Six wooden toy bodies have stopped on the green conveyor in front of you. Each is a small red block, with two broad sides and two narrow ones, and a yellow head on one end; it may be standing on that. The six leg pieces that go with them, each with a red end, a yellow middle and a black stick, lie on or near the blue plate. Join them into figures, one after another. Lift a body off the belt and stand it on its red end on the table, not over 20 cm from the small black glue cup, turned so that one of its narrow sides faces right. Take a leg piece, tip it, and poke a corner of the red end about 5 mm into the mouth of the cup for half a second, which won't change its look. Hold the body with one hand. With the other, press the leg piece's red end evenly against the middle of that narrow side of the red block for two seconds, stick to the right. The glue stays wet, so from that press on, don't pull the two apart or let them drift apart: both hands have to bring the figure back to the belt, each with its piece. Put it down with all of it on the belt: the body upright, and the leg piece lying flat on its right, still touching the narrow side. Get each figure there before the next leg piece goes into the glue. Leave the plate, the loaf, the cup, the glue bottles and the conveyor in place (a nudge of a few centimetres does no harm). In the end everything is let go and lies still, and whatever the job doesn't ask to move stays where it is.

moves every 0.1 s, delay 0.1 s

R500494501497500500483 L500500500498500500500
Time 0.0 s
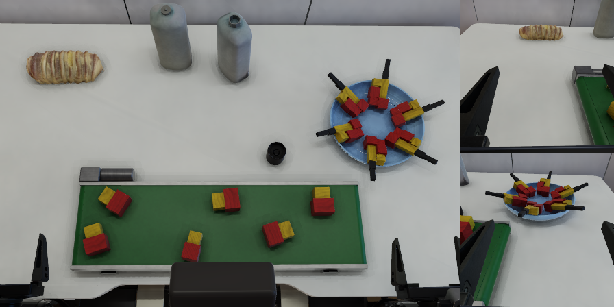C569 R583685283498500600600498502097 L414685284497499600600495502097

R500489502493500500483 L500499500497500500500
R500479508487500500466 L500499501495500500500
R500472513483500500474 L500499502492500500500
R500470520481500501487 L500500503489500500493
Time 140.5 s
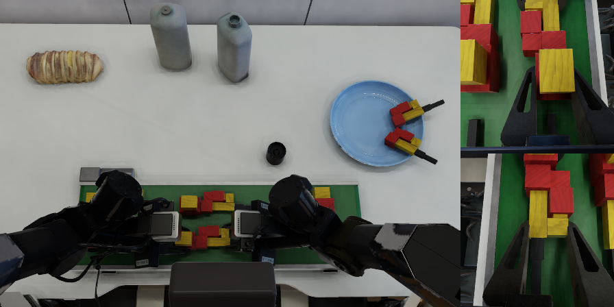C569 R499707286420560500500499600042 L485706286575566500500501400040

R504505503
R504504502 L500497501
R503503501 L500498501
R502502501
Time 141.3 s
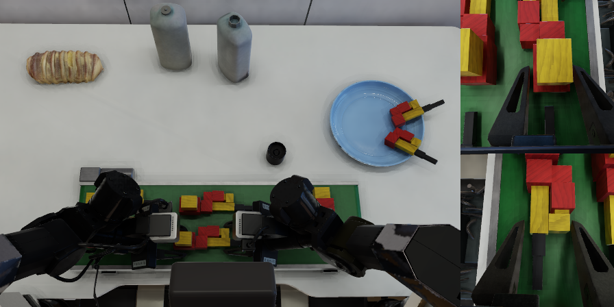C569 R503707286421562501500499600043 L481706285573568499500499400041

R526475504500498501515 L482470518501499497513
R530472506500496502515 L487467533502499497513
R527476510501497502508 L496476543501497498507
R523482510501496502500 L502488542
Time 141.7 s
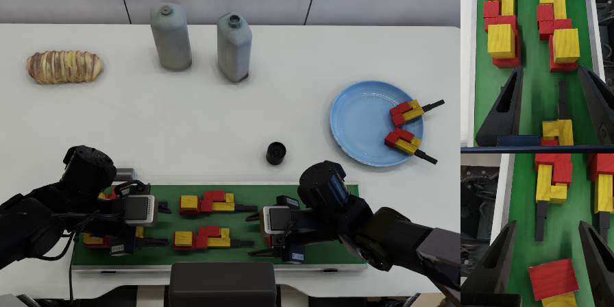C569 R514698287421561496494499600057 L476694294576566501499502400053

R521486509500495501500 L505495540
R514491508 L504499527
R513494508499499501500 L504502528
R516496505499496502500 L504502532
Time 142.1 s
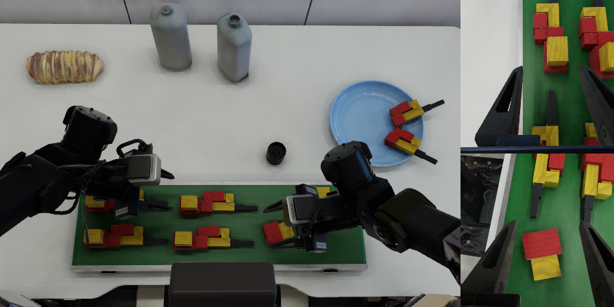C569 R520695289421560490487498599057 L477692305575566501500501400053

R519496508499496501500 L506501541
R513498507 L504504527
R512500507499499500500 L504507527
R514501505499497501500 L504508532498500499500
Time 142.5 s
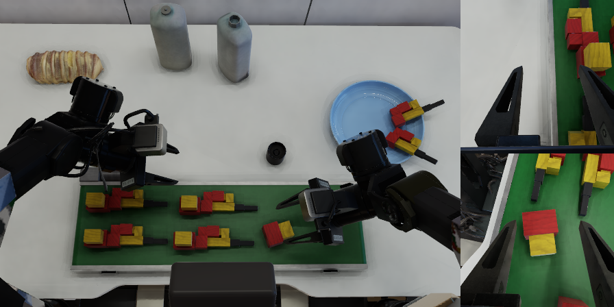C569 R526694290421559485481498598057 L479691317575566501500501400053

R517502507498497501500 L505508541
R511502506 L502510527
R510503506499499500500 L503512525
R511504504500497501500 L504511527
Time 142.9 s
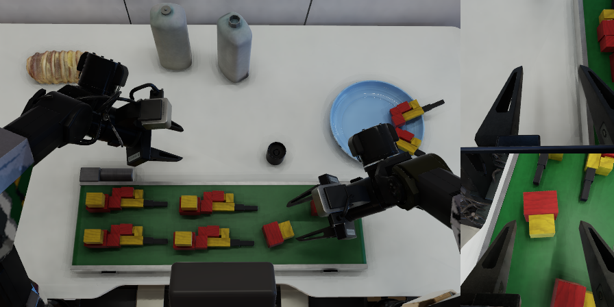C569 R531696292421559481476498597057 L480693328576565501501500400053

R512504505499498501500 L504510529
R510504505498499500500 L503512524
R507503504499499500500 L502511518
R506503504 L502509515
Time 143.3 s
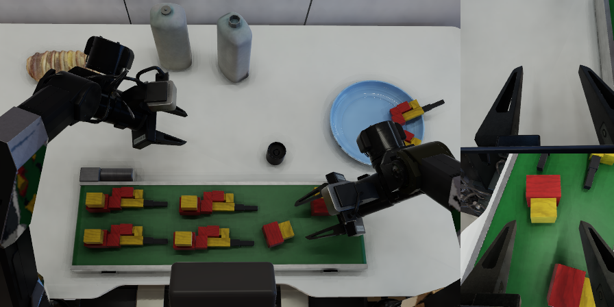C569 R535697293422558478472499596057 L482695337576565501501501400053

R505503503499499500500 L501508511
R504502503 L501507510
R504502502 L501506508
R504501502500500501500 L501505508
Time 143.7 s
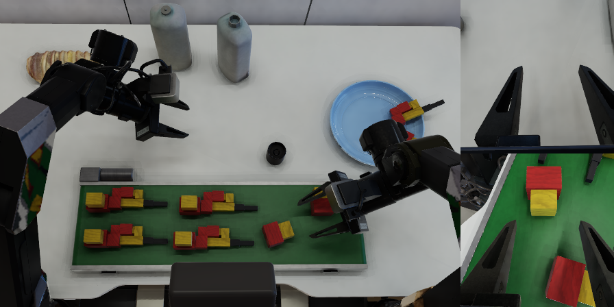C569 R537698294422558476471500596057 L483697341576565501501501400053

R504502502 L500505508
R503503502 L500505508
R502501501 L500504505
L500503502
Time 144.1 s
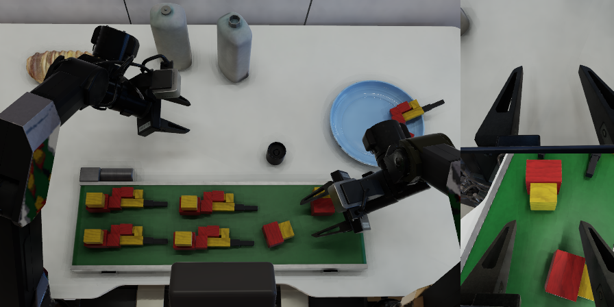C569 R538699294422558476470499595057 L483698344576565501501500400053

hold
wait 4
R495503498
R491507496
R486510492
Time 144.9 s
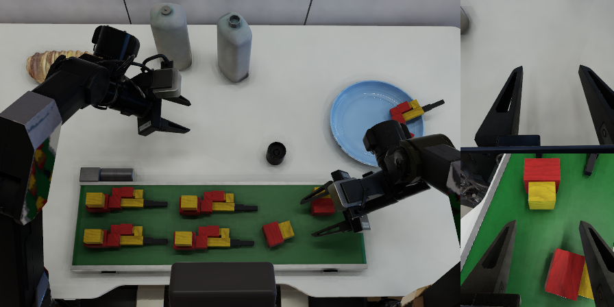C569 R537701294422558477472500596057 L483698344576565501501500400053

R484511490
R484511491
R485510492
R488508494
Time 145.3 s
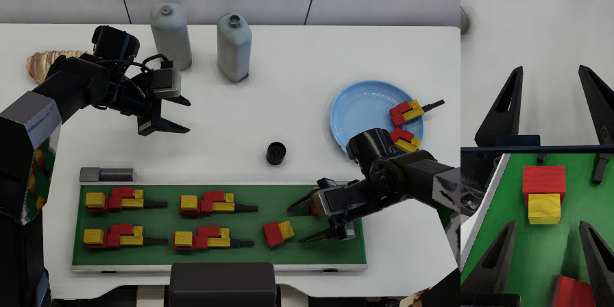C569 R531705292421558477472500596057 L483698344576565501501500400053

R490507495
R492505496
R494504496
R497502497
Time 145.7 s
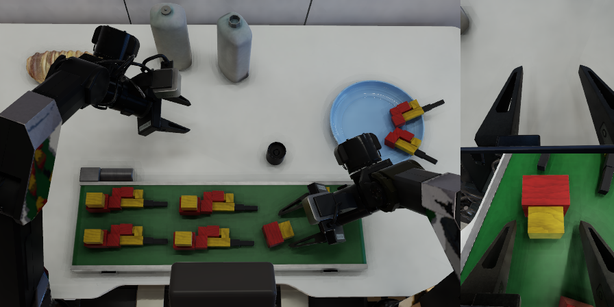C569 R528707290421557477472500596057 L483698344576565501501500400053

R498501498
R499501499500499500460
R499501499500499500460
R499500500500499500460
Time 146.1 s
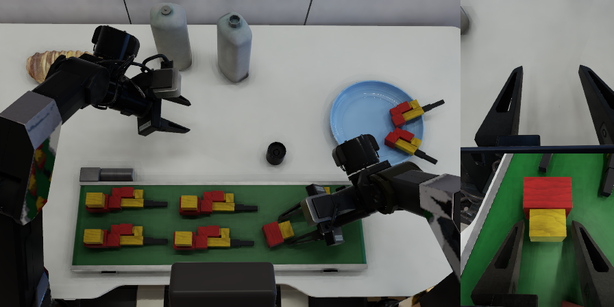C569 R528707290421557477471500596028 L483698344576565501501500400053

R499500500500499500473
R499500500500499500473
R499500500500499500473
R500495500
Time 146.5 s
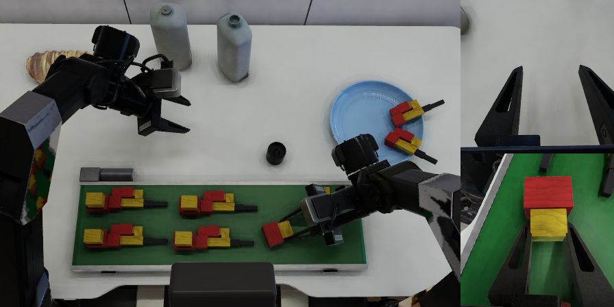C569 R528707290422557476470500596028 L483698344576565501501500400053

R500489500
R499479504503499498490
R498472507505497497490
R496472513510494496490
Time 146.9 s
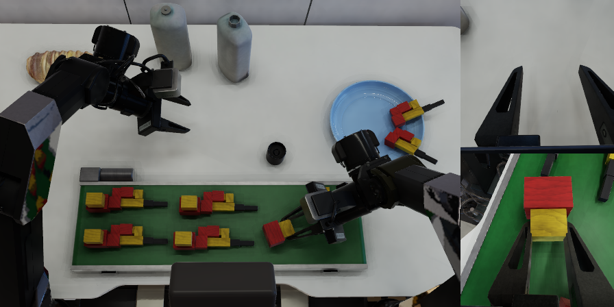C569 R528701291424560475468500595028 L483698344576565501501500400053

R495477518513492493490
R493482521514490491490
R493485522514490491490
R493489522513490491490
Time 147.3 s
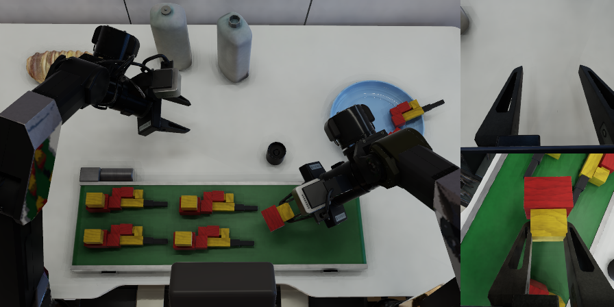C569 R526694298435573479456487589028 L483698344576565501501500400053

R493489521514490491490
R493490521514490491490
R493491521513489491490
R493493521513490491490
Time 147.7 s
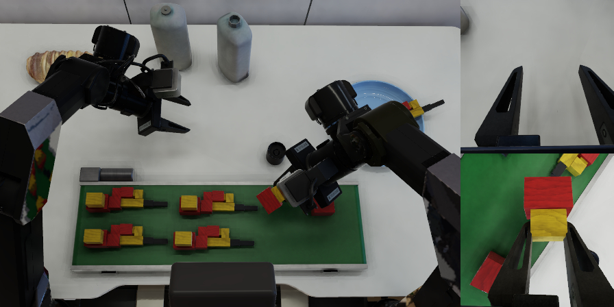C569 R524690306449585486441478578028 L483698344576565501501500400053

R492495521514490491490
R493496521514489491490
R493496521513490491490
R493499521513490490490
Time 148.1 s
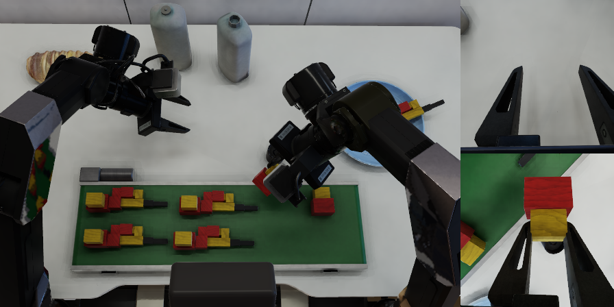C569 R522689315463593497428473564028 L483698344576565501501500400053

R493500520513490491490
R493501520513490491490
R494502520513490491490
R493504520513490490490
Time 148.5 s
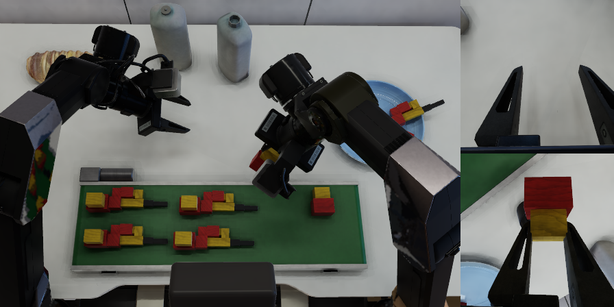C569 R520690323476596511416474547028 L483698344576565501501500400053

R493505521513490490490
R492507521514490491490
R492507521514490491490
R493509519513490491490
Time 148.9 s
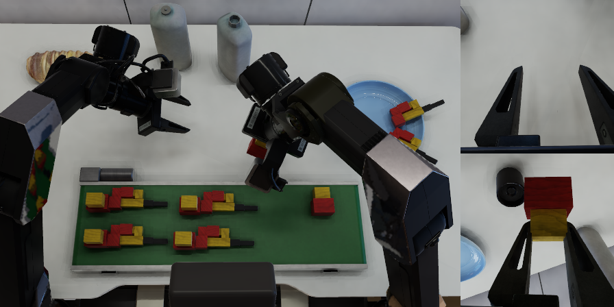C569 R518692331488595527407479530028 L483698344576565501501500400053

R494511520513490491490
R494513520513490490490
R495513518512491491490
R496509510507494495490
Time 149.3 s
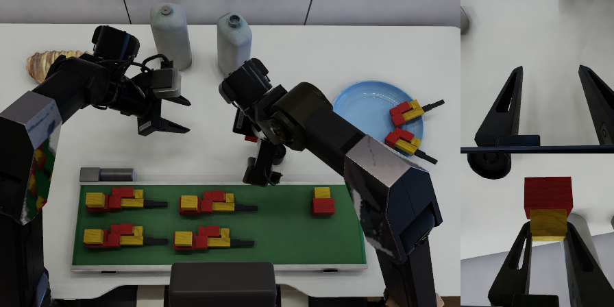C569 R516696340495590544402488513028 L483698344576565501501500400053

R498508509506495495490
R497507511507495495490
R497508510506495495490
R498508507505496496490
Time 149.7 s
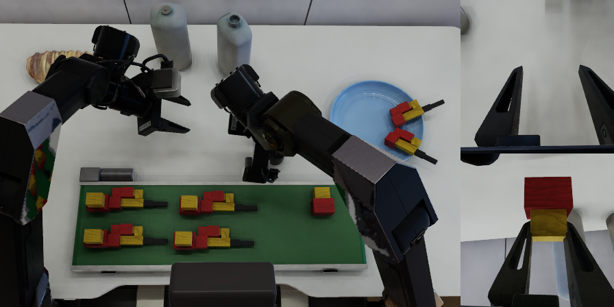C569 R515699343497586550400493507028 L483698344576565501501500400053

R499505505503498498490
R499504504503498498490
R499504505504498497490
R499506504503498497490
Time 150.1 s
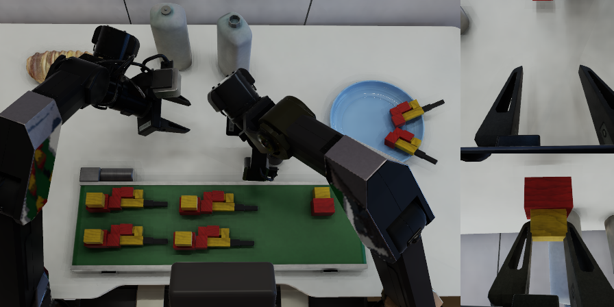C569 R514701346499583555400498503028 L483698344576565501501500400053

R498506505503497498490
R499505504502498498490
R500502502
hold
